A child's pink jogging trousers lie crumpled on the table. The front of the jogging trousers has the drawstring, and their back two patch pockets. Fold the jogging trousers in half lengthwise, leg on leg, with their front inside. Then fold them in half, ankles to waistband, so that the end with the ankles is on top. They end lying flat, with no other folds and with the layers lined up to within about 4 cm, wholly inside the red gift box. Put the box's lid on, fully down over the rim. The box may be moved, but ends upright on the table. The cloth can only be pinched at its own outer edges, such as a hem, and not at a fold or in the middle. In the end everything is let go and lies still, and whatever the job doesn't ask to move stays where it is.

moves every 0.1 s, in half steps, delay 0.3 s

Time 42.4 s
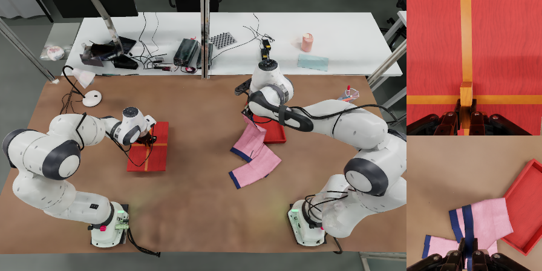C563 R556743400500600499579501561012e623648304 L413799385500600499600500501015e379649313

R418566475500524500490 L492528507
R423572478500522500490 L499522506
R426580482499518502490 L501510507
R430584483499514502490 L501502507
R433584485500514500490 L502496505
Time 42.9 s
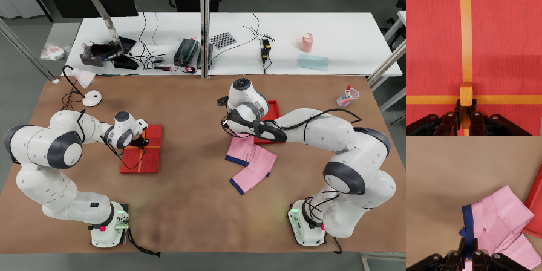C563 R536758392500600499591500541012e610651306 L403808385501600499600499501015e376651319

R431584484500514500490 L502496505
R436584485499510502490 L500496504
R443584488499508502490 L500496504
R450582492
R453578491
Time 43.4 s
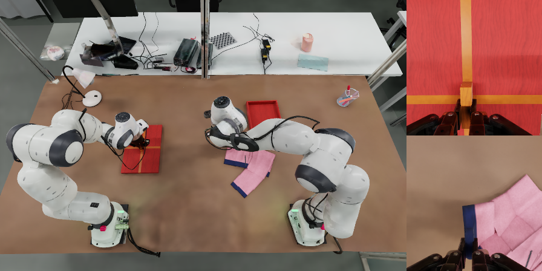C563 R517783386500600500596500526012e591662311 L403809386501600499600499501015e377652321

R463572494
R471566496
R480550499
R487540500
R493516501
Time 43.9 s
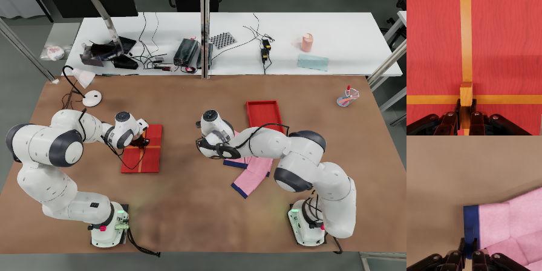C563 R507803383500600500597500524012e579673314 L403809386501600500600499501015e377652320

R496504500
R496496500
hold
hold
hold
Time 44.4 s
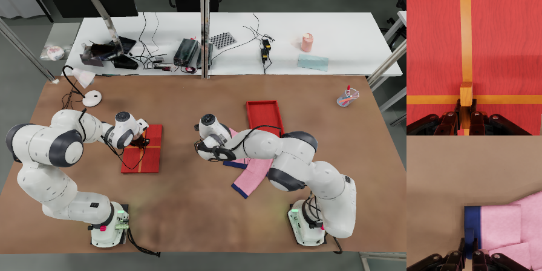C563 R504812383500600500597500524012e575678316 L403809386501600500600499501015e377652320

hold
hold
hold
hold
hold
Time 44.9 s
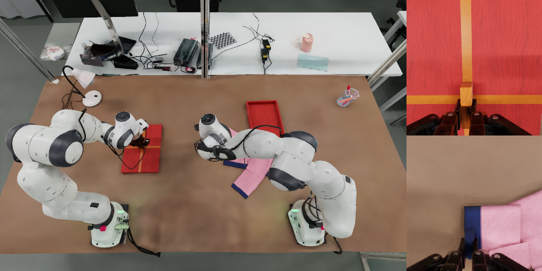C563 R504812383499600499597501524012e575678316 L403809386501600500600499501015e377652320

hold
R500500500500500500514 L500500500500500500514
R500498500500500500512 L500500500500500500514
R500488500500500500523 L500492500500500500530
R501480498500502500515 L500484500500500500522
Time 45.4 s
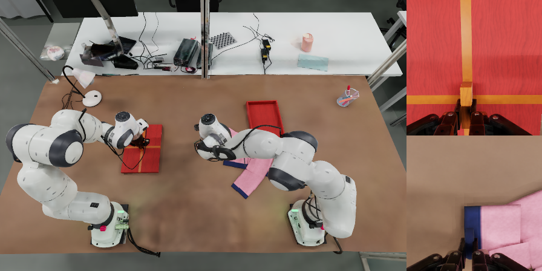C563 R504812383499600499597501524012e576678316 L403809386501600500600499501015e377652320

R511450488500498500511 L501452498500500500513
R520430479503496499506 L502424496
R549444437503488499500 L528422499500524500500
R573480403501480498500 L554442501500544500500
R586504387503478499500 L591482507498564499500
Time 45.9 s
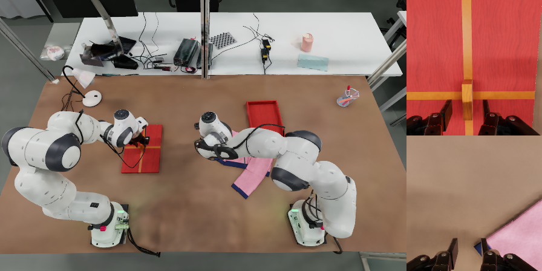C563 R504805382499600499597502525035e579674314 L404802387501600500600499501045e377650316

R582496396504478502500 L603500511498580499500
R582490396502478501500 L611512513498584499500
R582494394502478501500 L610512515500584500500
R581496393502478501500 L610508515502584501500
R580494395502478501500 L611508513500584500500
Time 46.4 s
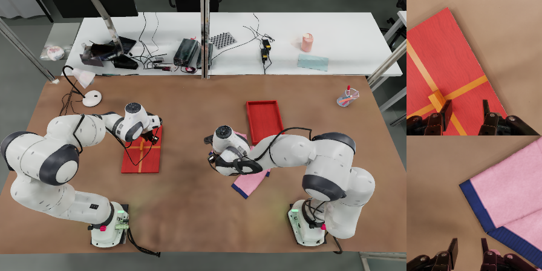C563 R522799357499600499591501542035e596657304 L424792388501600500584499446045e380649310

R582492396502480501500 L611510513499584502500
R581492393502480501500 L611510517499584502500
R574494397502480501505 L613508516500584500500
R570494406502480501505 L612508515500584500500
R552496430500486500500 L609508516500586500496
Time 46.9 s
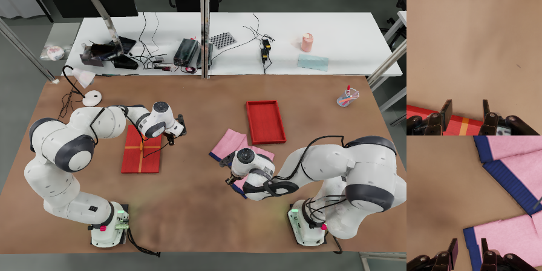C563 R544797328500600499580501561035e617647295 L454794390501600499517499401045e387656324

R538498450500492500500 L612510514500584500500
R513500480 L609508516500580500500
R504500493 L603508515500578500500
L577506513500556500500
L554504513500538500500
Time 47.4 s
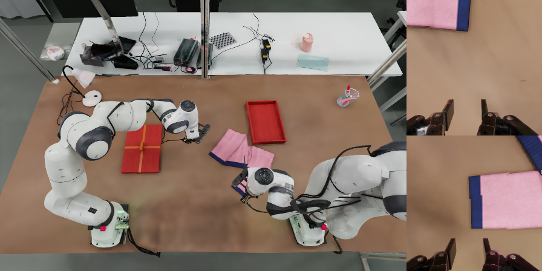C563 R558796309500600499571501571040e635645290 L484795393501600499439500421041e397668337

L523502508500520500500
L507500504
L498502504
L498502504
L498502504
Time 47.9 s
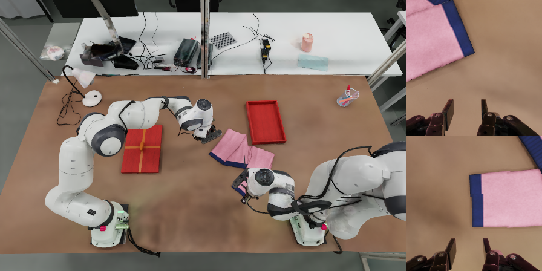C563 R558796309500600499570501571040e635645290 L500796395500600499413499451041e404678343

hold
hold
hold
hold
hold
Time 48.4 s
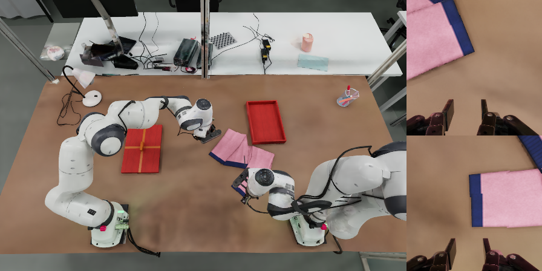C563 R558796309500600499571501571040e635645290 L499796395500600499413499451041e404678344

R493528510 L515518476495488493500
R488554519 L529534454487476486500
R482576526500502500494 L540550433479470480495
R479572527499502502494 L541550434477466479495
R484550517499500502495 L539546435478468482495
R492532507 L535542437479470484500
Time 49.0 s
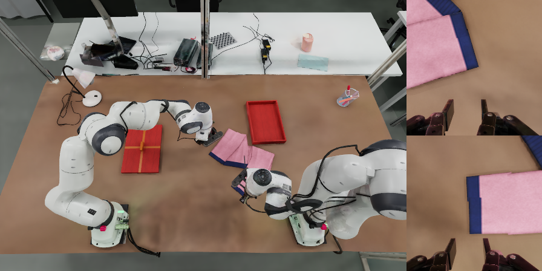C563 R557803311500600500571500571039e625646292 L504801388507599493420502441040e404680345

R496516498 L524530463485482490500
R498514499 L508522484494492495500
R499510502500500500466 L501516498
R497504501500500500466 L501516498
R498500499500500500469 L500512500499500502465
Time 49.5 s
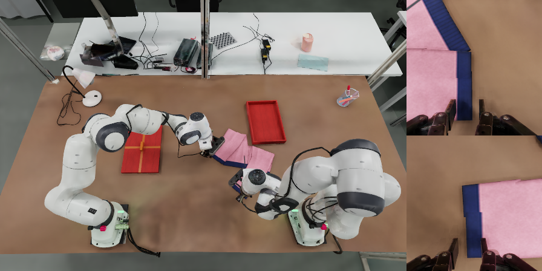C563 R555814314500600499571501570034e607650294 L512812374524595480436500423035e404685349

R498500499500500500479 L501506503500500500465
R498500499500500500488 L500500504502500501469
R500500500500500500488 L499500502500500500479
R500500500500500500488 L499502502500500500488
L499502502499500502488
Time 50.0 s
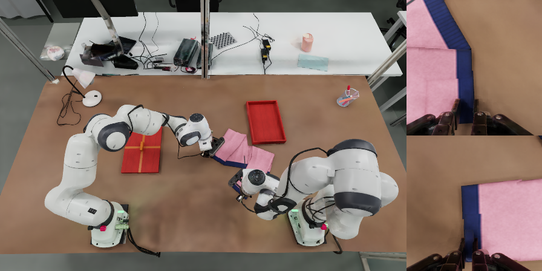C563 R554815314500600500571501570012e606651294 L513814374525595480437500422017e404687350

L500500500499500502488
hold
hold
hold
hold
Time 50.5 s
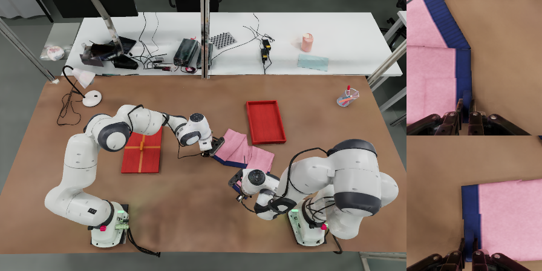C563 R554815314500600500571501570012e606651294 L512814374524595479437499422012e404687350

R505482507 L506484505
R511464513 L510466512
R518444516 L514448516
R521438516 L515442519
R517452516 L512454515
